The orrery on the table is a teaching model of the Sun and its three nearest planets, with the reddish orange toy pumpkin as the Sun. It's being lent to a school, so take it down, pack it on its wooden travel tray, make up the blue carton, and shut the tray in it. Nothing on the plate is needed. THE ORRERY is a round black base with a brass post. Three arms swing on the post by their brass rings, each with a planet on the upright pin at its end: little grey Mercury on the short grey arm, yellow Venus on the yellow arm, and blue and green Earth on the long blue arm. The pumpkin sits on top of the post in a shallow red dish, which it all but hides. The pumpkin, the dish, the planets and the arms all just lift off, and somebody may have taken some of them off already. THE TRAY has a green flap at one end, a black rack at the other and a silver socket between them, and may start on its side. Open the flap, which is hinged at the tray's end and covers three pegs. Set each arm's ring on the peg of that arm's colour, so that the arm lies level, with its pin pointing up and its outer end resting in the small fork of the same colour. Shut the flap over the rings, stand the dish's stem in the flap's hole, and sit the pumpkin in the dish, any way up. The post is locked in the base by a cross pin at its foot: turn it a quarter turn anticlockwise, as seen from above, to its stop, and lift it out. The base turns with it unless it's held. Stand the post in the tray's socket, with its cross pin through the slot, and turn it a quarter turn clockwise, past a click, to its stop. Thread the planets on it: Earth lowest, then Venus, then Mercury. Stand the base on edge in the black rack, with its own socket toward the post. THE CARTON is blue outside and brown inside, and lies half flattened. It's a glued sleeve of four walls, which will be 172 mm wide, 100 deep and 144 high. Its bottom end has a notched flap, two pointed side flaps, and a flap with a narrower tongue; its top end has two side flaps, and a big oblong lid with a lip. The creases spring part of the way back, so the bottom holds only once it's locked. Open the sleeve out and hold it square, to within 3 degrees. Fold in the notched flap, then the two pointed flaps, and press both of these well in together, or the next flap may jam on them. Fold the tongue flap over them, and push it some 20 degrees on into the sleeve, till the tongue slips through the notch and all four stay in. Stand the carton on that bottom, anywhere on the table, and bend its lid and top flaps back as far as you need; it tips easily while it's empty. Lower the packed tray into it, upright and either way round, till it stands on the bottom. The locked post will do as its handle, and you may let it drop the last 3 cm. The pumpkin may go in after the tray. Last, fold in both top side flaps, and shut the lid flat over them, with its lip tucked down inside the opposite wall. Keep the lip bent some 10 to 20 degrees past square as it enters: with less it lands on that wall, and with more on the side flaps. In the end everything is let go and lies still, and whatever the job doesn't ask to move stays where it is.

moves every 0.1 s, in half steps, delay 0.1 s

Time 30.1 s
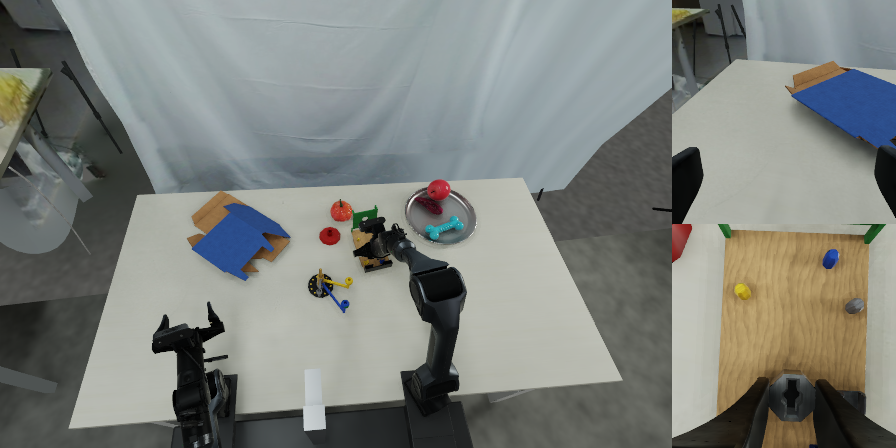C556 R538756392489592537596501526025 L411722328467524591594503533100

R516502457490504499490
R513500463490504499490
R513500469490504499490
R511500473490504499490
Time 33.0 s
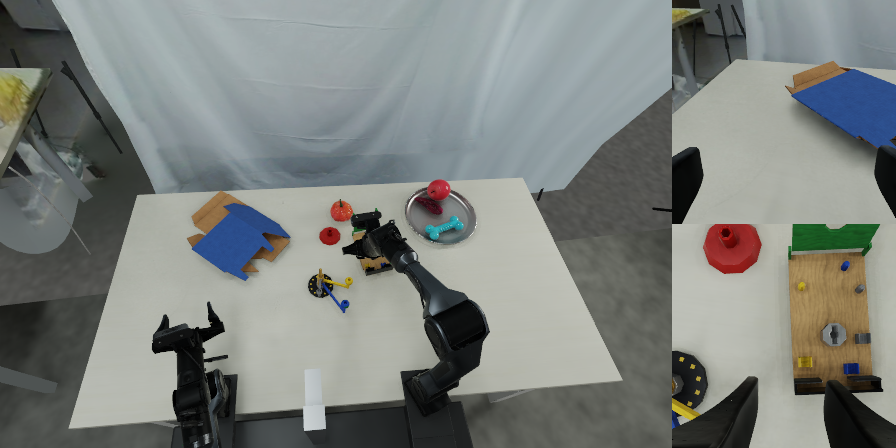C556 R524727374492592539599502515037 L411722328467524591594503533100

R391508436508522499500
R393508438510524499500
R391508442510524499500
R410524454508520499500
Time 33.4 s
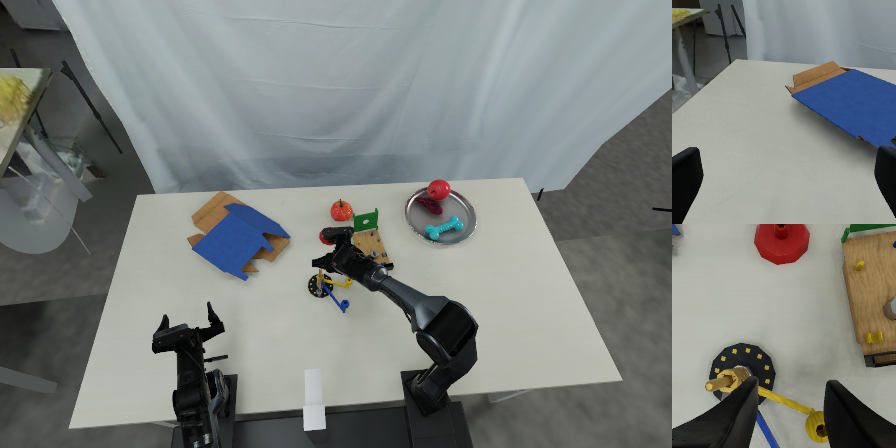C556 R505727364496589544600502504037 L411722328467524591594503533100

R431542464506516497500
R458546478504510496500
R473538485504506496500
R485522493504502496500
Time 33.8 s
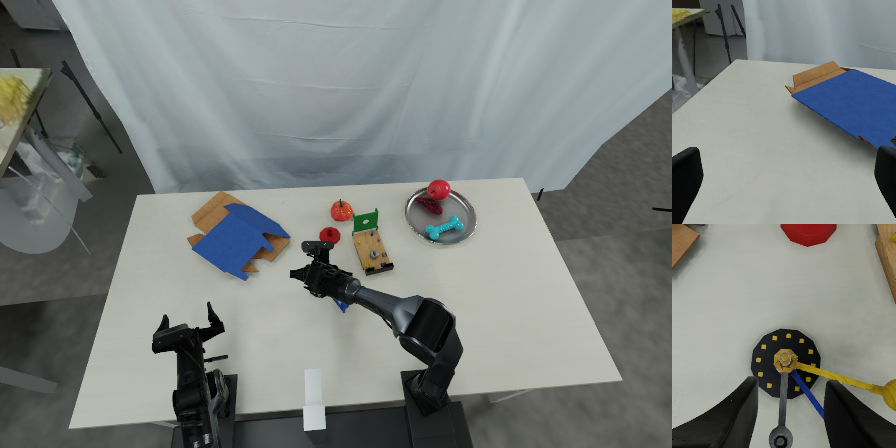C556 R495733359500588547600502496037 L411722328467524591594503533100

R492512497
R496510498
R496510500
R496510498
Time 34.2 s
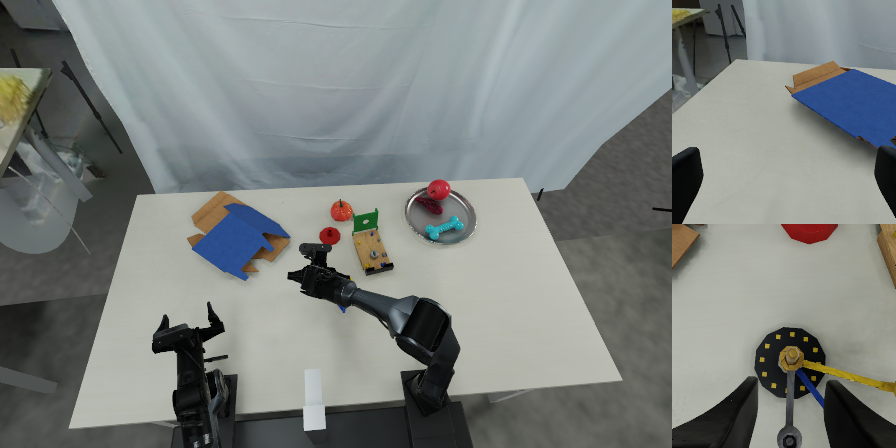C556 R495733359500588548600502495037 L411722328467524591594503533100

R496510498
R498508500
R500506500
R502504498
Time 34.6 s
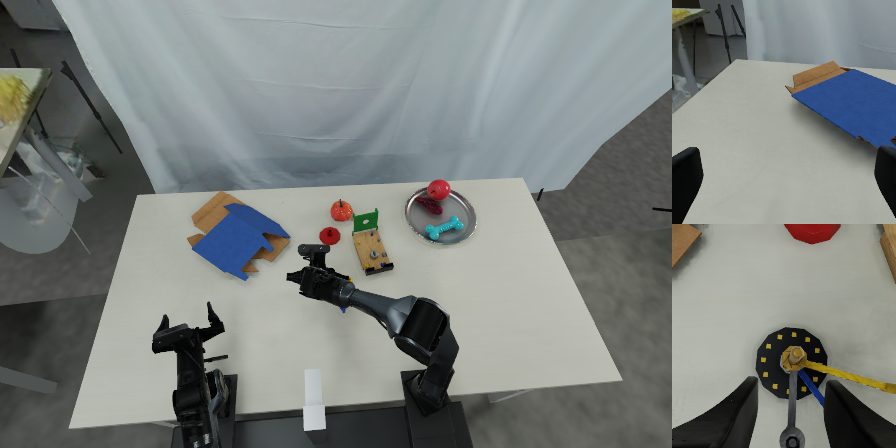C556 R494734359500587548600501496037 L411722328467524591594503533100

R502504498
hold
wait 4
R503522510500502500500
R506540521
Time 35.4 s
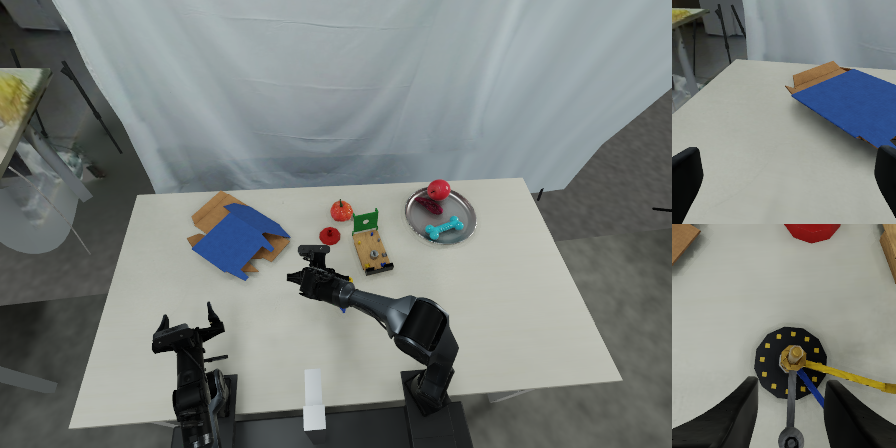C556 R494735359501588548600501497037 L411722328467524591594503533100

R508540521498504500500
R510536525
R508530523
R506528521
